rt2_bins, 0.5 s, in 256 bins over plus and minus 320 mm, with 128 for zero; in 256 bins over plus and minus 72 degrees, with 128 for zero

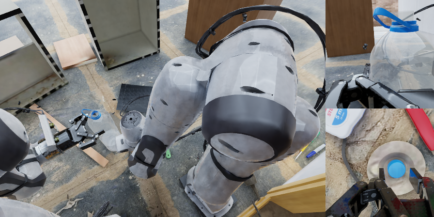R 241 -38 44, -1 -1 -100, -86 -51 1, 42. L 378 62 246, 4 -100 4, -100 -4 -1, 88. Camera -39 11 858, 47 -28 -84, -51 -86 0

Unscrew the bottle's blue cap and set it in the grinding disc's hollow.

0 130 124 158 128 128 128 1 128 135 105 128 128 128 0
